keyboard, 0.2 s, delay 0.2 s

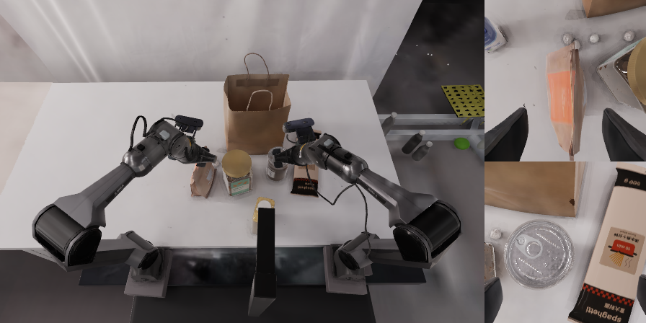R 154 741 459, -13 87 47, 98 5 19, 105. L -142 703 433, 9 93 35, 96 1 -27, 56. Camera 900, 0 86 51, 100 0 0

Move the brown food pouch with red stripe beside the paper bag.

R> a7 f2 w3 k2 l1
